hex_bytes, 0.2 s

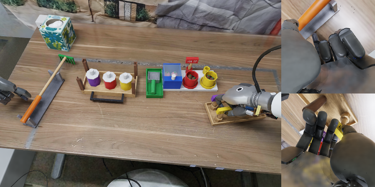R 314 703 376, -39 91 -12, -29 0 96, 11, tips -75 152 230, -75 174 228, -92 134 186, -105 129 162, -108 128 139. L -452 708 435, 68 65 -35, -62 76 19, 39, tips -74 136 220, -73 188 220, -36 153 135, -15 153 131, 1 157 123. Camera 786, 0 84 54, 100 0 0

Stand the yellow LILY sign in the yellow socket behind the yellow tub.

82681077F800800800FFF800800800800800800800800800800800800800800800800800800800800800902800800800800800800800800800800800800800800800
